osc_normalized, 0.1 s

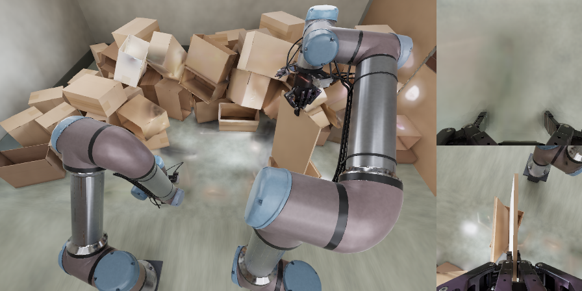R 491 -296 580, -8 -6 -99, -31 95 -3, 7. L 436 277 1, 0 0 -100, -100 -9 0, 88. Camera -116 -35 1074, 66 3 -75, 5 -100 0

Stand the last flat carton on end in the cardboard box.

[0.000, -0.030, -0.018, 0.012, 0.007, -0.008, 1.00, 0.000, 0.000, 0.023, 0.000, 0.000, 0.000, -1.00]
